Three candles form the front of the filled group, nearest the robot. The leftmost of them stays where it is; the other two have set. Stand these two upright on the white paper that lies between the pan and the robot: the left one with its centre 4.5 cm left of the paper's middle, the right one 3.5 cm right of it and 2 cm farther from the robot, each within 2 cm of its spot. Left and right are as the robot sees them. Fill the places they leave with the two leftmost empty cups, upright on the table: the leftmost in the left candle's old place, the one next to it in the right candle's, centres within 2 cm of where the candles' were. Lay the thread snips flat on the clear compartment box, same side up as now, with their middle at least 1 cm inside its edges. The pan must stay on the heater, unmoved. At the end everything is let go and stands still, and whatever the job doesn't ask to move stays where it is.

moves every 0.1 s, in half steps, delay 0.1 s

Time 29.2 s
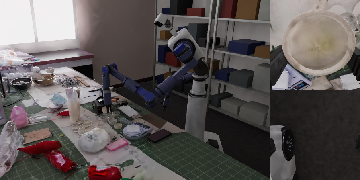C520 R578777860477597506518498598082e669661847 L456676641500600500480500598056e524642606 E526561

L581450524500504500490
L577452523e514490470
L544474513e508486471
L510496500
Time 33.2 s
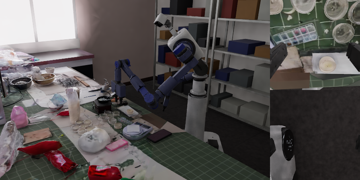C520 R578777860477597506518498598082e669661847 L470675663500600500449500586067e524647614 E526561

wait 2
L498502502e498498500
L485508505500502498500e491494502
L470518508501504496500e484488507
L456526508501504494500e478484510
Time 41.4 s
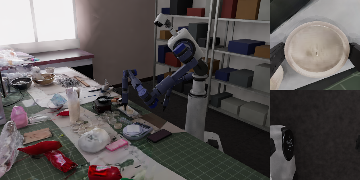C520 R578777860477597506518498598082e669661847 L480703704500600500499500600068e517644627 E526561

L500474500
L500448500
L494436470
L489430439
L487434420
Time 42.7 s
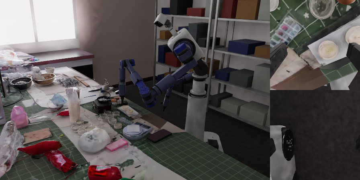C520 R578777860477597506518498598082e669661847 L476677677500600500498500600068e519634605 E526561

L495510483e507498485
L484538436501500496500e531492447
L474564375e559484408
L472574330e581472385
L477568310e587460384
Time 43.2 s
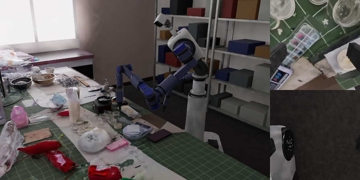C520 R578777861477597506518498598082e669661847 L471688655501600501501499600068e527631593 E526561

L487550324498496502500e579456405
L496528383e554468441
L501510453e523488478
L500502492
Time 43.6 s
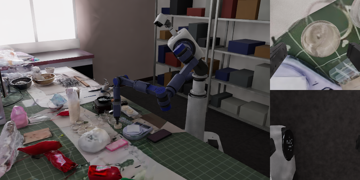C520 R577777860477597506517498598082e669661847 L470695628501600499498501600068e539625578 E526561

hold
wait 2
L496504511500500502505
L494510521500500502505
L495508513
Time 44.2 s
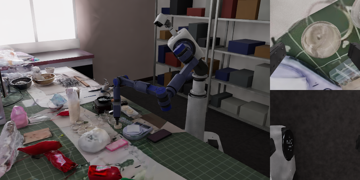C520 R577777860477597506517498598082e669661847 L469696631500600500499500600072e539625578 E526561

L499508504
L500512500
L500520500
L500526502
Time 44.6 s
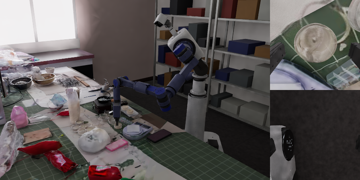C520 R578777860477597506517498598082e669661847 L469699631500600500498500600072e539627579 E526561

L500526502
L500520500
L500518500
L500510500500500500474
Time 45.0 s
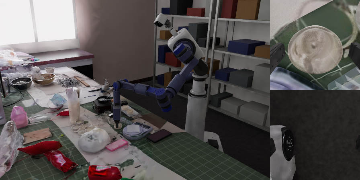C520 R578777860477597506517498598082e669661847 L469704632500600500498500600072e539628580 E526561

L500502500500500500474
L500500500500500500487
L500500500500500500491
L500500502500500500491
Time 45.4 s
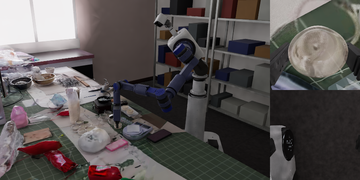C520 R578777860477597506517498598082e669661847 L469704632500600500498500600056e539627580 E526561

L500500500500500500491
L500468500
L500436502
L480436500500494500490
L464450499500488500490
L475472501500492500490
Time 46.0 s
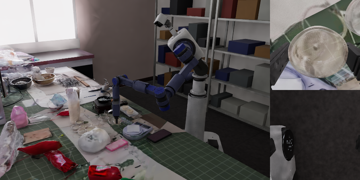C520 R578777860477597506517498598082e669661847 L466693631500600499494501600056e537625580 E526561

L494492501
hold
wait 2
L495504503500498500490e497500504
L479514504502492498490e486500511
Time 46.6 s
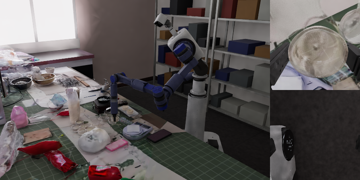C520 R578777860477597506517498598082e669661847 L465692631500600500492500600056e533625582 E526561

L458524506503482496490e471500525
L439530508503474496490e456500536
L425532508500472498490e448496545
L418530504500468498490e441490550
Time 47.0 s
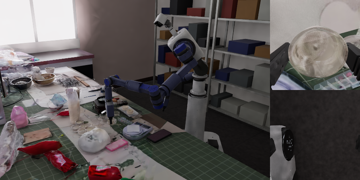C520 R578777860477597506517498598082e669661847 L453698632503600501474500597056e526625588 E526561

L414524501500466500490e440486553
L413514497498466502490e442482554
L418506494497468504490e447480553
L430500494497474504490e457480544
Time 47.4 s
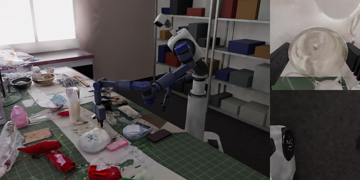C520 R578777860477597506517498598082e669661847 L435703631502600501450500587056e515622599 E526561

L447496491497480504490e468484537
L466494495499488504490e482490519
L488498500e493496507
hold
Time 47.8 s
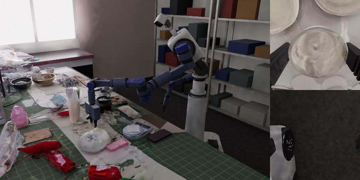C520 R578777860477597506518498598082e669661847 L427702630500600500442500581056e510619604 E526561

hold
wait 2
L498504500
L498510502
L500510502
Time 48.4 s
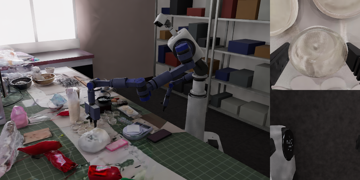C520 R578777860477597506518498598082e669661847 L426703630500600500441500581056e509619605 E526561

L500508502
L500506500500500500514
L500502500500500500512
hold
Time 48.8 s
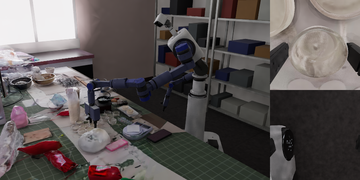C520 R578777860477597506518498598082e669661847 L426704630500600500441500581068e509620605 E526561

hold
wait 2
L500476500
L500452500
L513444509500508500500
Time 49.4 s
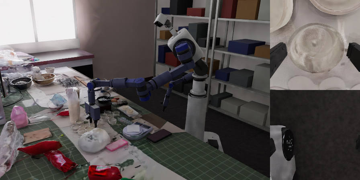C520 R578777860477597506518498598082e669661847 L427700631500600500442500582068e509619604 E526561

L524442513500514500500
L515468507500508500500
L502492498
L500500500
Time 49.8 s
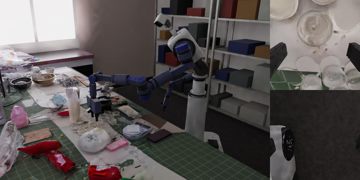C520 R578777860477597506518498598082e669661847 L429692633500600500447499585068e511616600 E526561

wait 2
L507502505500506500500e503502496
L527508518500524500500e512508490
L551514532498544498500e522516480
L571516543498558498500e529522477
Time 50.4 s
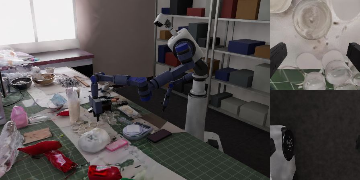C520 R578777860477597506518498598082e669661847 L435693637501600500464500593068e513618598 E526561

L583514547500564500500e536524470
L587514544500566500500e539522469
L582508538500560500500e534518474
L567502531502546500500e529514479
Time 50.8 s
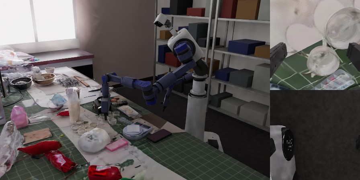C520 R578777860477597506518498598082e669661847 L453695648500600500513500599068e519622593 E526561

L544502517500528500500e517508487
L517502505500510500500e507502495
hold
hold
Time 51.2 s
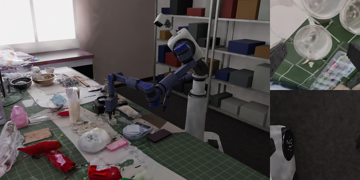C520 R578777860477597506518498598082e669661847 L458695650500600500525500597068e523623590 E526561

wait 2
L501510494500500500505
L504522491500500500505
L503518493
L501518496
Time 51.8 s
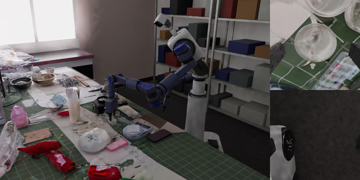C520 R578777860477597506518498598082e669661847 L459698648500600500525500597072e524624590 E526561

L500524500
L502526500
L500520498
L500518500
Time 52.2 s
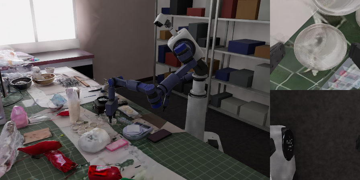C520 R578777860477597506518498598082e669661847 L459703647500600500524500597072e524625590 E526561

L500510500500500500474
L500502500500500500474
L500500502500500500486
L500500502500500500492
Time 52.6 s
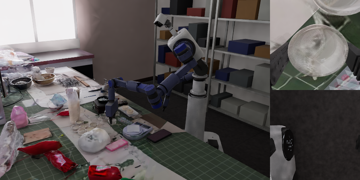C520 R578777860477597506518498598082e669661847 L459704647500600500524500597056e524626590 E526561

L500500500500500500492
L500500500500500500491
L500468500
L500436500
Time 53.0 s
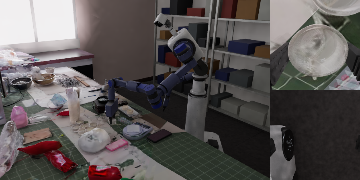C520 R578777860477597506518498598082e669661847 L459703648500600500525500597056e523625591 E526561

L470430498
L440434492
L424440493
L417444496
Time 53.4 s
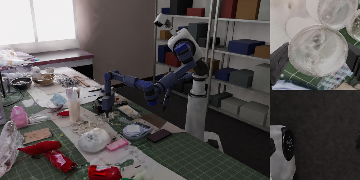C520 R578777860477597506517498598082e669661847 L449688645500600500524500597056e518619594 E526561

L415444495
L415446495
L420448494
L424450495
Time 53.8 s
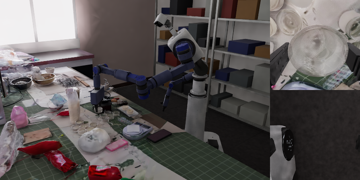C520 R578777860477597506517498598082e669661847 L431677644500600500524500597056e508613602 E526561

L457472500
L489490504
hold
hold
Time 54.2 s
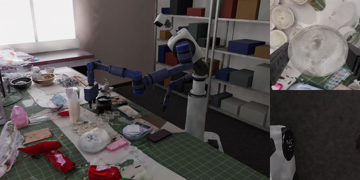C520 R578777860477597506518498598082e669661847 L425673644499600500525500597056e503609608 E526561

hold
L497522506500500498490e496500509
L488570512501502494490e486502528
L475614511503502494490e478502549
L464624499e476504559
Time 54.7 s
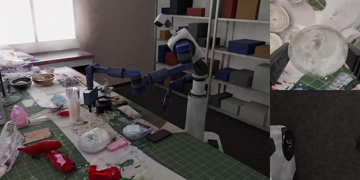C520 R578777860477597506518498598082e669661847 L422687646503600502526498597056e501610613 E526561

L458602484497498504490e479504557
L469558484496496507490e488504538
L487518493e495502513
L496504499
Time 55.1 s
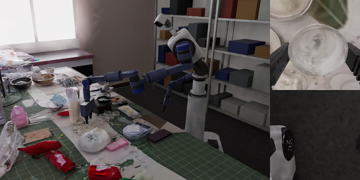C520 R578777860477597506518498598082e669661847 L416702643500600500525500597056e498611621 E526561

hold
hold
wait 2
L500504500
L500510500
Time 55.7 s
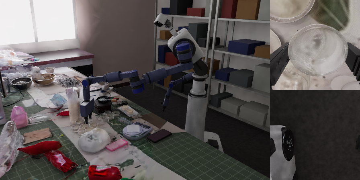C520 R578777860477597506518498598082e669661847 L416702643500600500524500597056e498611621 E526561

L502510500
L502508500
L500504500500500500514
L500502500500500500512
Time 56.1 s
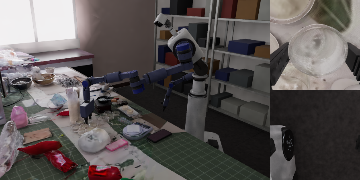C520 R578777860477597506518498598082e669661847 L416704643500600500524500597062e498611621 E526561

hold
hold
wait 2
L500476500
L500452500
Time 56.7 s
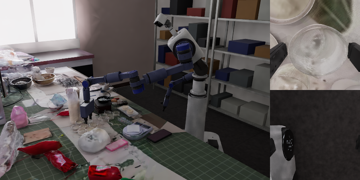C520 R578777860477597506518498598082e669661847 L416703644500600500525500597068e498610620 E526561

L514440523500492500500
L528436546500482500500
L537440560500478500473
L545442570500474500473
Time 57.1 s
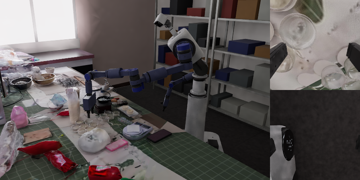C520 R578777860477597506518498598082e669661847 L422690654500600501513499599055e499606615 E526561

L549444575500474500486
L546444576500474500500
L546444576500474500500
L546444576500474500500
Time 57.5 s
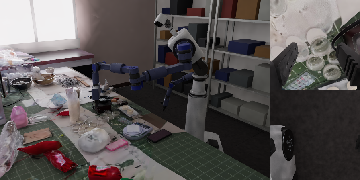C520 R578777860477597506518498598082e669661847 L432678669501600501490500599042e498602614 E526561

L548444577500472500500
L548442577500474500500
L546444576500474500500
L546444576500474500500
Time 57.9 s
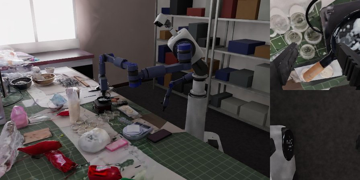C520 R578777860477597506518498598082e669661847 L443665686500600500468500595042e496598618 E526561

L547446574500476500500
L543448572500476502500
L523470539500488502500
L504492509
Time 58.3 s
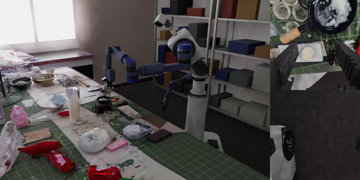C520 R578777860477597506518498598082e669661847 L451655700500600501454499589042e493595624 E526561

hold
hold
L513556537498498500500e496526530
L554674619e497584591
L612750677e511628633
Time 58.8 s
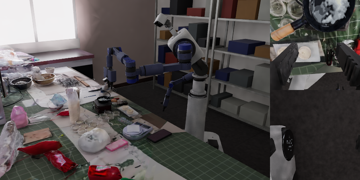C520 R577777860477597506517498599082e669661847 L454671710498600499451500587042e493600631 E526561

L584652609e512580584
L562584566e513548549
L529544538e509526528
L516516513
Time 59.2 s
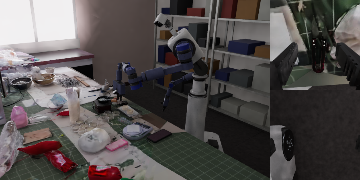C520 R578777860477597506518498598082e669661847 L471698730501600499453501588042e495614647 E526561

hold
hold
hold
L496510499
L494522501502498500500
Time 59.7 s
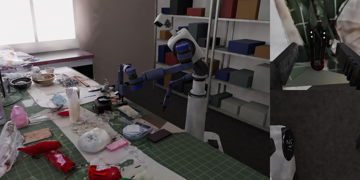C520 R578777860477597506518498598082e669661847 L469698730500600499453501588042e495616648 E526561

L494520501
L498522500
L500526500
L502528500
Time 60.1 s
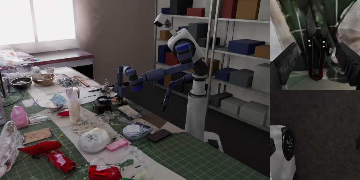C520 R578777860477597506518498598082e669661847 L468703730500600500452500587042e496618648 E526561

L502522500
L500518498
L500510498500500500474
L500502500500500500474
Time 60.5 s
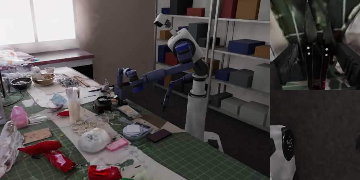C520 R578777860477597506518498598082e669661847 L468707729500600500452500587030e497619649 E526561

L500500500500500500486
L500500500500500500490
L500500500500500500490
L500500500500500500490
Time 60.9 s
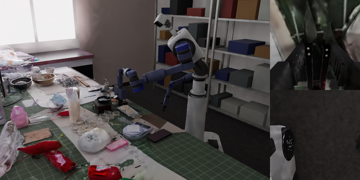C520 R578777860477597506518498598082e669661847 L468707729500600500452500587026e497619649 E526561

L500474500
L500448500
L507440477500510500490
L515442454500518500490
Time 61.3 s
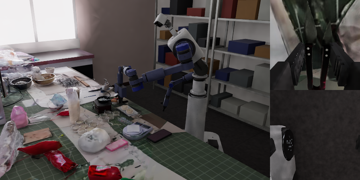C520 R578777860477597506518498598082e669661847 L470699729500600500455500590026e496616645 E526561

L521444435500524500490
L523446423500528500490
L524448417500530500490
L524448417500530500490
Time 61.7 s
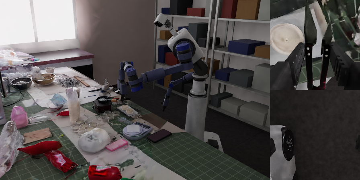C520 R578777860477597506518498598082e669661847 L475687713500600500476500597026e496611629 E526561

L524448419500528500490
L524448419500530502490
L526448419500530502490
L526448419500528500490
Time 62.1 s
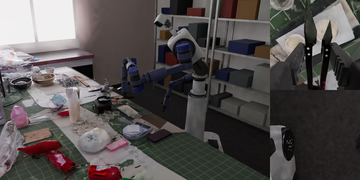C520 R578777860477597506518498598082e669661847 L481676696500600500500500600026e501606612 E526561

L523450421500528500490
L523452425500526500490
L512474458500514500490
L502494490
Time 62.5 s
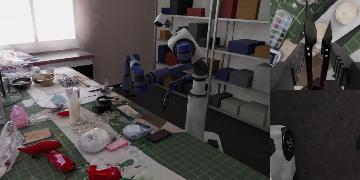C520 R578777860477597506518498598082e669661847 L486667681500600500517500599026e506602599 E526561

hold
hold
hold
L496504497e500498498
L492520488500508500490e504492491
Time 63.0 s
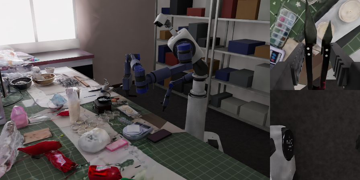C520 R578777860477597506517498598082e669661847 L486667681500600500517500599026e508601597 E526561

L487538475498518502490e510488482
L483554462498522502490e515484474
L483566450498526500490e519480467
L483572440498530500490e523480464
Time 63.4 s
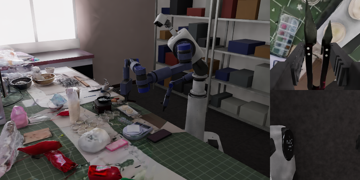C520 R578777860477597506517498598082e669661847 L483679674500600499535501594026e510598593 E526561

L486574434500532500490e526480462
L493572431500530500490e528482463
L497564434500526500490e527486467
L501554443502522500490e524488472
